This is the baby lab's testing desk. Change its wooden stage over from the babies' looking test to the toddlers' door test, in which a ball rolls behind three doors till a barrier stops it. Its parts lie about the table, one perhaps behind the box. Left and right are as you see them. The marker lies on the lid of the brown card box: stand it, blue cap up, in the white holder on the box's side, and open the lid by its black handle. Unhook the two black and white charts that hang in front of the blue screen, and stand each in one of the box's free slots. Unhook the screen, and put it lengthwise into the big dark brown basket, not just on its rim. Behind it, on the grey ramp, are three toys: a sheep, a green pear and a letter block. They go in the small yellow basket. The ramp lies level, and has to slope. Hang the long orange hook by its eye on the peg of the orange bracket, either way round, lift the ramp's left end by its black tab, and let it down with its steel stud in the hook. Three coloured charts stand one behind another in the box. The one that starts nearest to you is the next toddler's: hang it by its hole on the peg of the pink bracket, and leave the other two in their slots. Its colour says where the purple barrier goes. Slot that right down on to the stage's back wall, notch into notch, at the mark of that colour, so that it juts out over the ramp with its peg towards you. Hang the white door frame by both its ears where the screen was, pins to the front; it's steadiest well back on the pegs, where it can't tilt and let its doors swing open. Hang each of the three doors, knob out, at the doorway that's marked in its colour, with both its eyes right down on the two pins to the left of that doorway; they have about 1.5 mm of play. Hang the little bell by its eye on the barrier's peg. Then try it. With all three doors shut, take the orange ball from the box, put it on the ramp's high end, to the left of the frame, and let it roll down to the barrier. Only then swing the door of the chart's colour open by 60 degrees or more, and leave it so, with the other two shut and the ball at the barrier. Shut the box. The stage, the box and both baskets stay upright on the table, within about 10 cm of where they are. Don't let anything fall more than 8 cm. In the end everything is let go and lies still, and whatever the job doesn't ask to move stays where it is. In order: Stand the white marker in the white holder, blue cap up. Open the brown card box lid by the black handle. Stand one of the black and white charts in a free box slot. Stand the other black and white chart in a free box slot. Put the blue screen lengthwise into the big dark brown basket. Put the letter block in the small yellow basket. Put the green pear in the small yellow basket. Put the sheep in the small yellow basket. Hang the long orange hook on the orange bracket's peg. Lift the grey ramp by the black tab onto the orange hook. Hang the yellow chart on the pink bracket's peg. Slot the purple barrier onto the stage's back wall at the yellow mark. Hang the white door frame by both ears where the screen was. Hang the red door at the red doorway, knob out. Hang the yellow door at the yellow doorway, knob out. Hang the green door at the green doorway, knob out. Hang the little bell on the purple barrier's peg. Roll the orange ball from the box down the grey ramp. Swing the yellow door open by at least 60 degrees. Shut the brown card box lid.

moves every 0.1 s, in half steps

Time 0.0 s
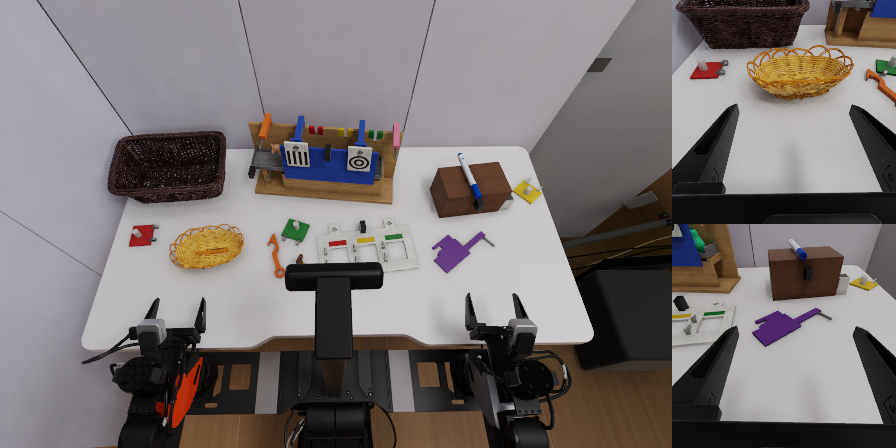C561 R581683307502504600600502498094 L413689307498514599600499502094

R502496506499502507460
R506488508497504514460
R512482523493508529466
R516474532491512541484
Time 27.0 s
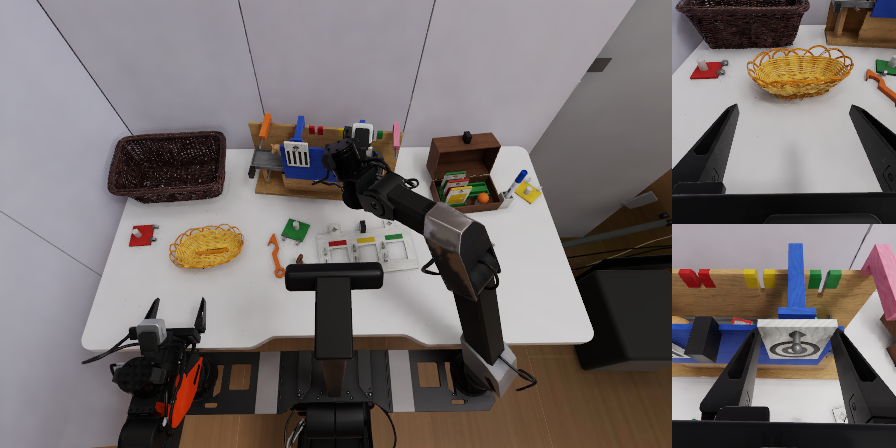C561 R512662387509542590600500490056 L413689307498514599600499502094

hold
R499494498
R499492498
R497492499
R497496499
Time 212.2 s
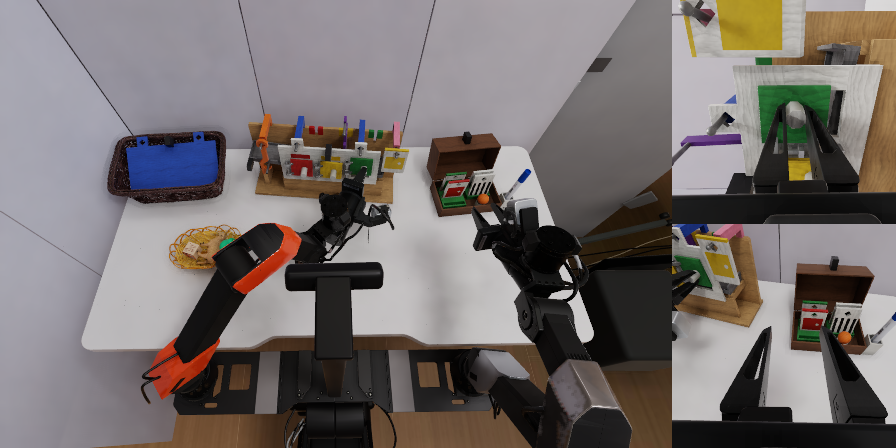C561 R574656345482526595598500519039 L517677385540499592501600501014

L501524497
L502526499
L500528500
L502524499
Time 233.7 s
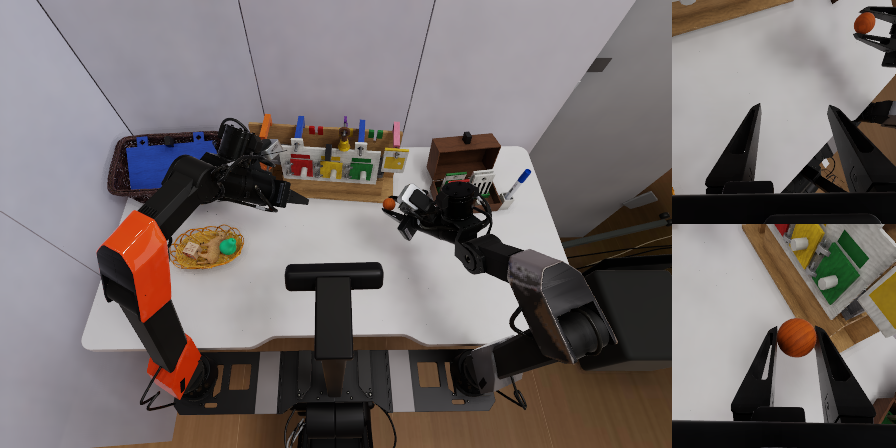C561 R524674357429540559552473581029 L480662353565572523572449453055

R374484473524454505490 L550520505487508499500
R376484479524456505490 L534514503491506499500
R392492485519462505490 L516510502
R406494494517470504490 L507504501
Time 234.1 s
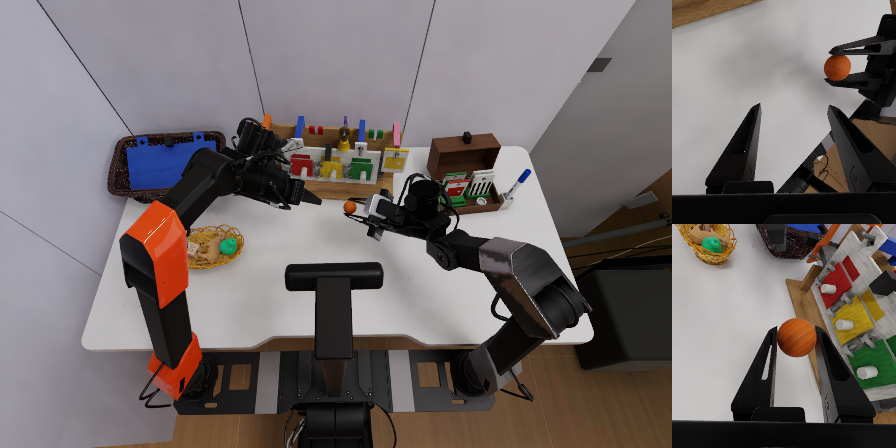C561 R504670353415529543531462587029 L486664353566573518571447453055

R428504504512482502490
R440510512507490501490
R458514513
R469514513
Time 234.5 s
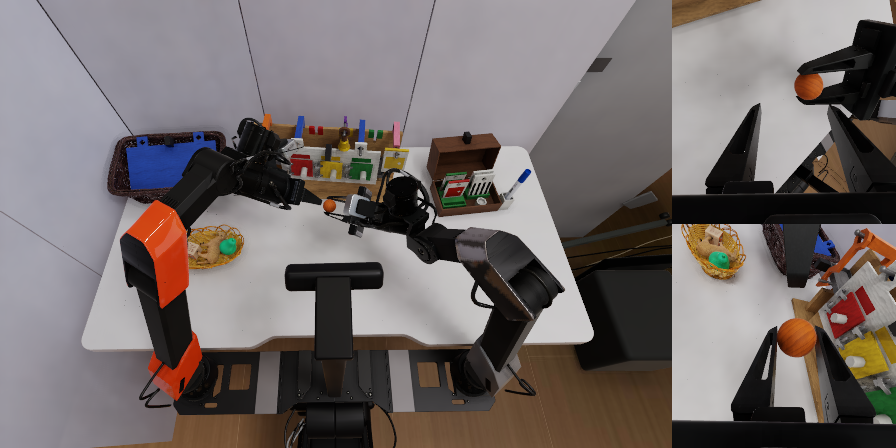C561 R491671355411526537524457587029 L486664353566573518571447454055

R484508509
R491504504
R496502502
hold
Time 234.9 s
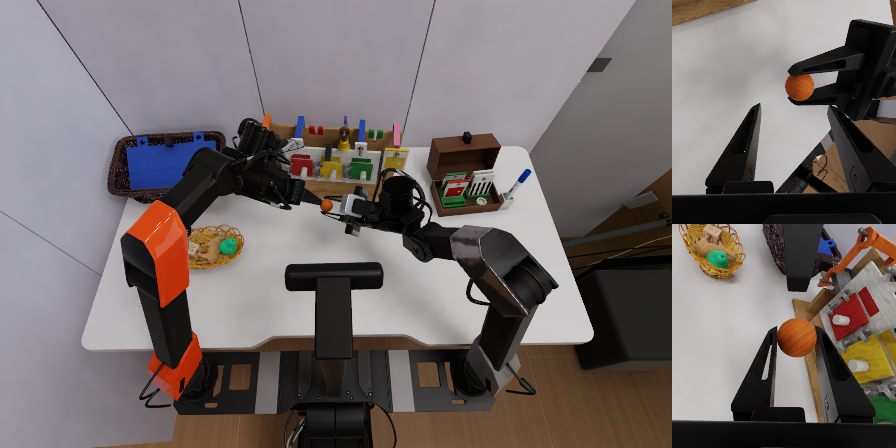C561 R490671355411526537524457587029 L486664353566573517571447454055

hold
hold
L507506501501498502491
L512514503501498502491
L526522504503498503494
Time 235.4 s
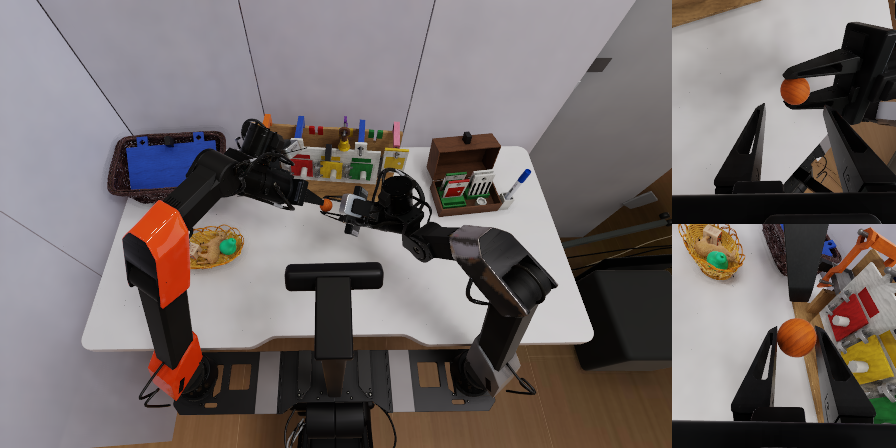C561 R490671355411526537524457587029 L488665353566573518571447454047

L532532504
L531532502
L524530505
L516522506
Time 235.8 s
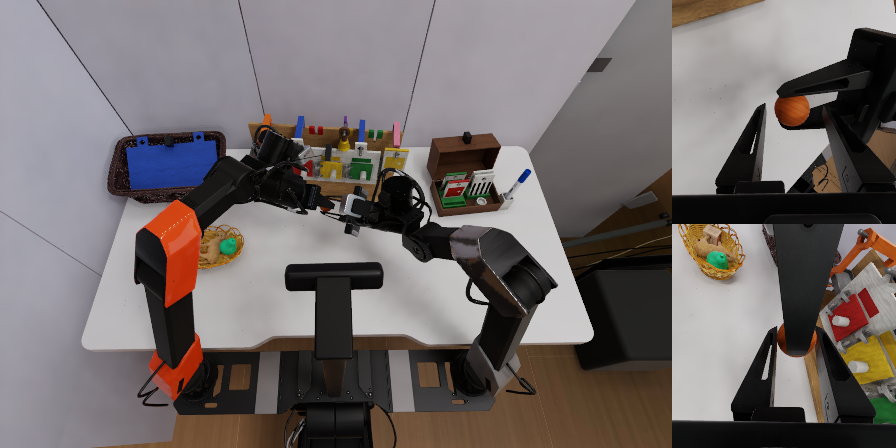C561 R490671355411526537524457587029 L494670354566573519572448454047

L510518504
L504512505
L501508502
L499504503501498502460
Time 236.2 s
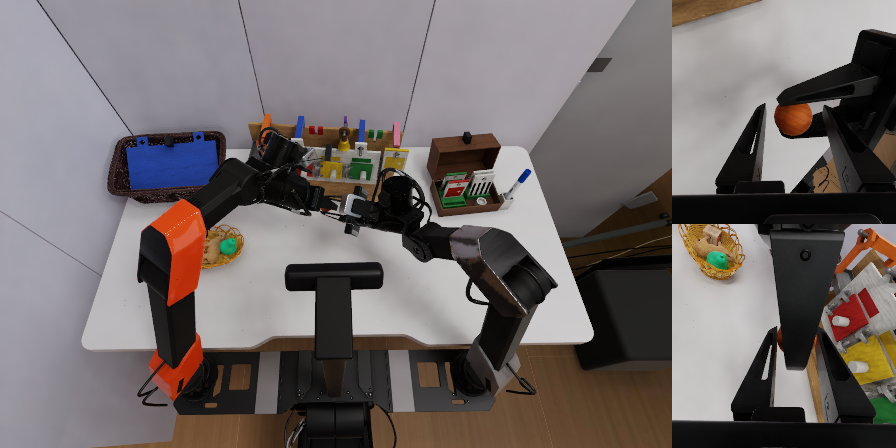C561 R490671355411526537524457587029 L495672354565573519572448454040

L498502501501498502460
L498500501501500502468
L500500500503500501473
L500502500500500500473
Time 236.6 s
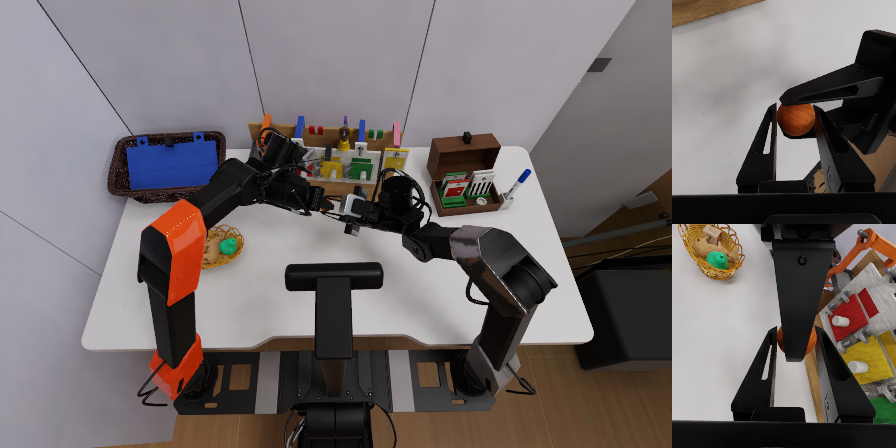C561 R490671355411526537524457587029 L495672355565574519573448454029

L500500500500500500473
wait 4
R500500500498500501514
R500500500498500501513
R500500500500502500510
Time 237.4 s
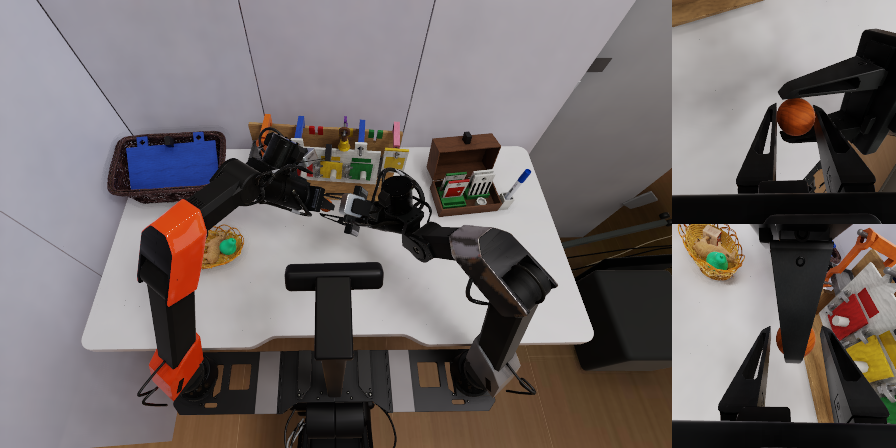C561 R490671356411526537524457587040 L495672354565574519572448454029

hold
hold
hold
R513496495
R526492489
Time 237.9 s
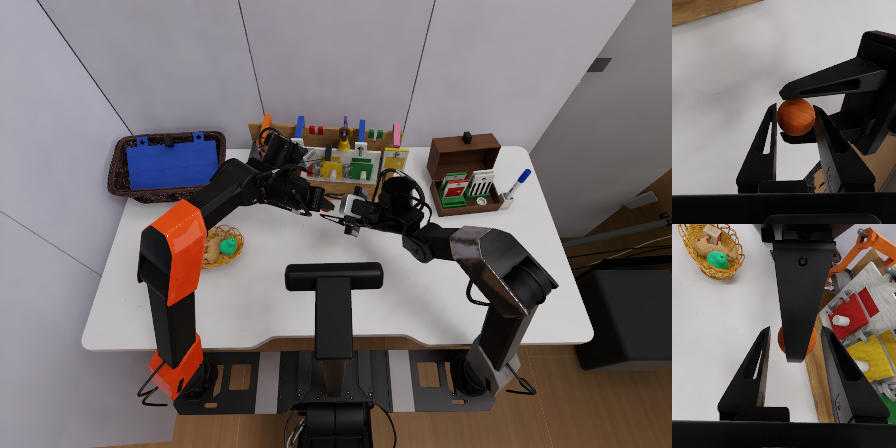C561 R490671355411526537524457587041 L495672354565574519572448454029

R546484481
R560480477
R552482480
R537484484
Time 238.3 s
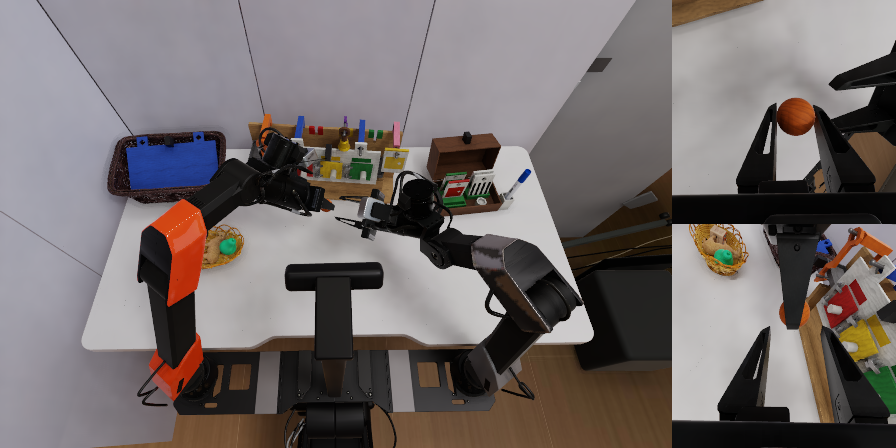C561 R499668351411525537524457587041 L495672354565574519572448454029

R520492491
R509498496
R504502500
R504504500
R503504501
R502504499
hold
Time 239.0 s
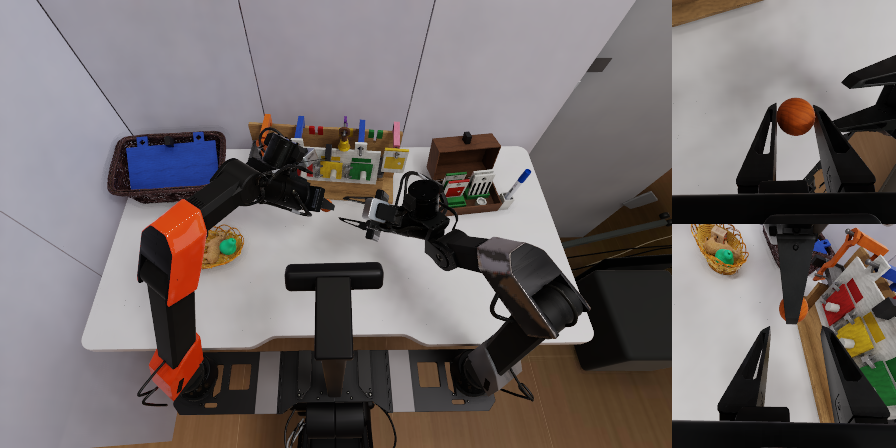C561 R501668351411525538524457587041 L495672354565574519572448454029

hold
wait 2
L488494497501500497490
L476488495502498495490
L450480491505496491490
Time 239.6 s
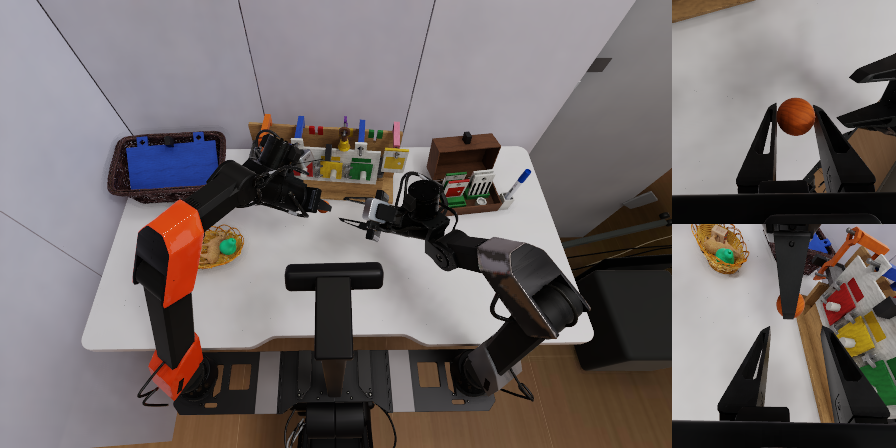C561 R501668350411525538524457587041 L492673354566573519572447455029

L433472485510496487490
L422470494515496489490
L422468505522496491490
L417470531529498496490
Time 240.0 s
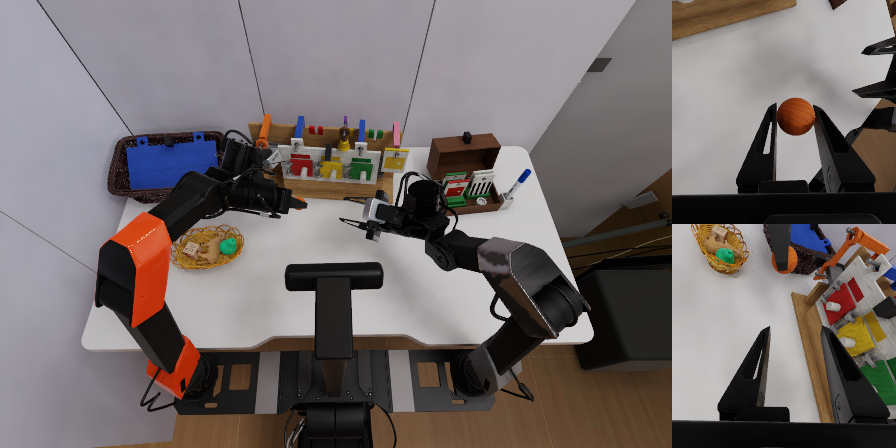C561 R501668350411525538524457587041 L478669355569567528570449450029

L410476545531498502490
L397486550530496509490
L388494543530496515490
L379498532527496517490
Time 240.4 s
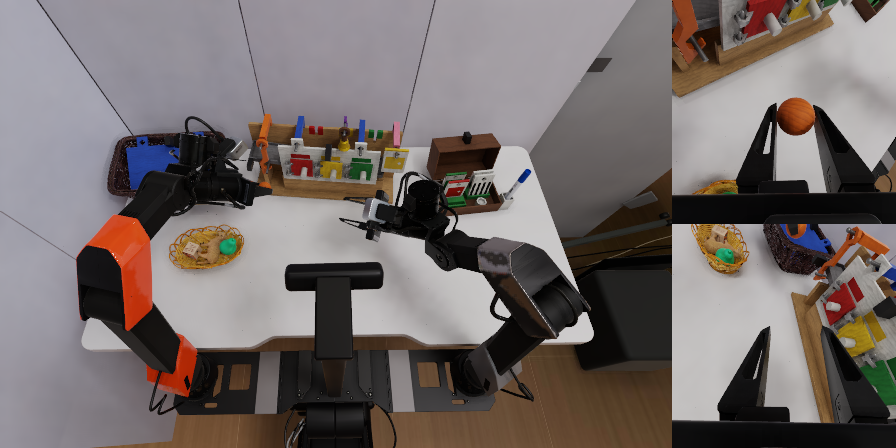C561 R501668350411525538524457587041 L457667365564564543573467440029

L375498523527496517490
L389494525526500515490
L406490529525504513490
L431486542524508510490
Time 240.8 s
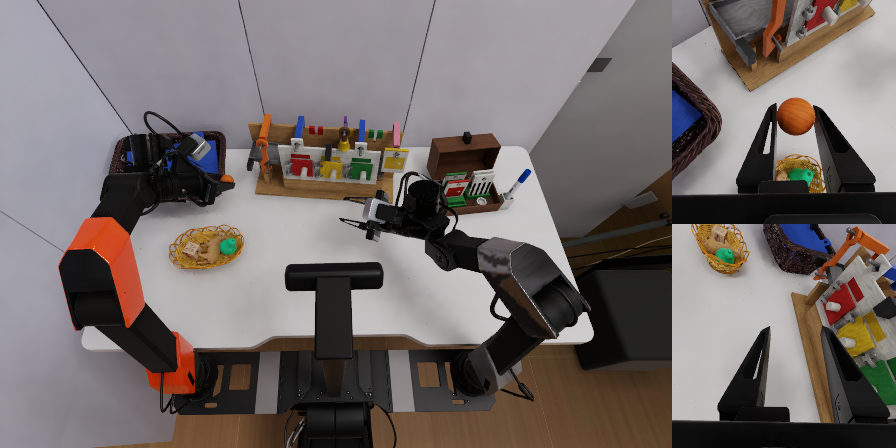C561 R501668350411525538524457587041 L437666370558562553574487434029

L447486555520510507490
L473488564519514505490
L487490571519516503490
L509494579517522499490
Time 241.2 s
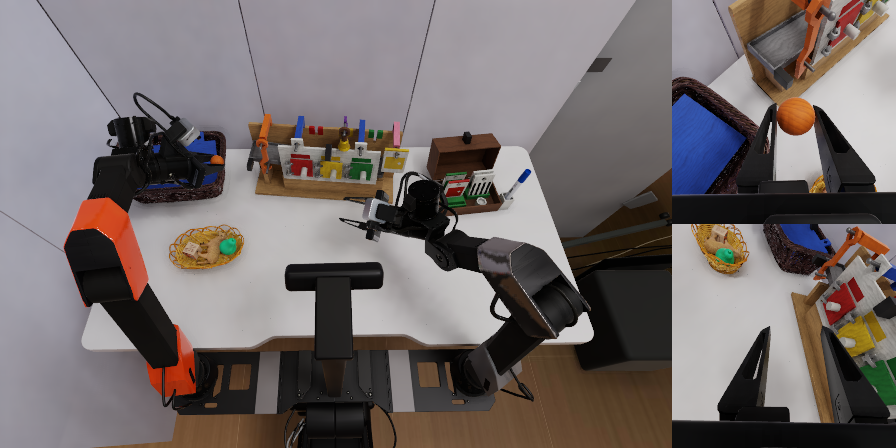C561 R501668350411525538524457587041 L432662382562555556566501425029

L525498585514524498490
L532514576511518500490
L536524565506514500490
L535536546502508499490
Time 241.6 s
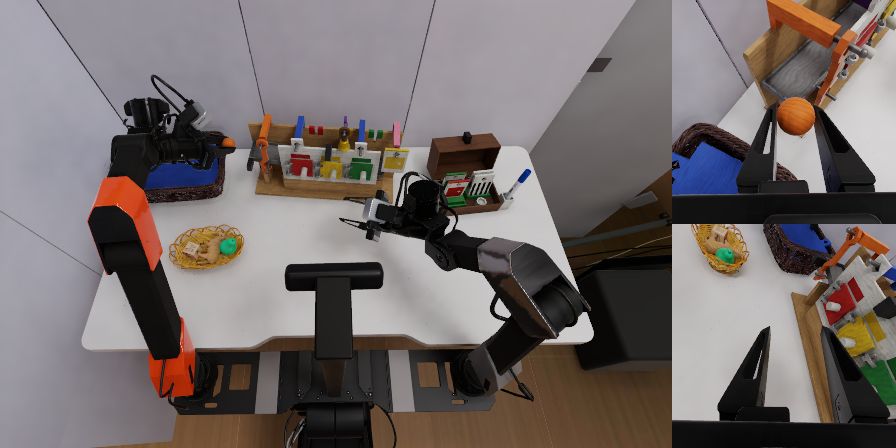C561 R501668350411525538524457587041 L438663395569551552557507418029

L535546537
L529540522
L521530513
L509514507
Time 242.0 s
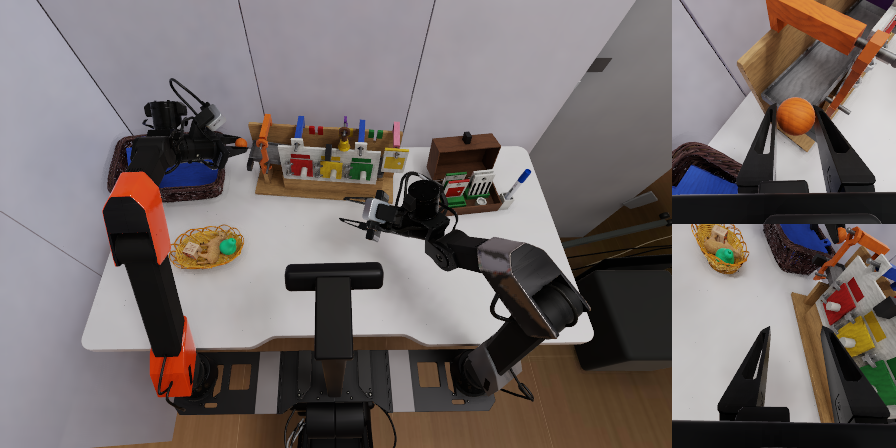C561 R501668350411525538524457587041 L442669400569550552557507418029

L505504502
hold
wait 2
L509508505
L517514510
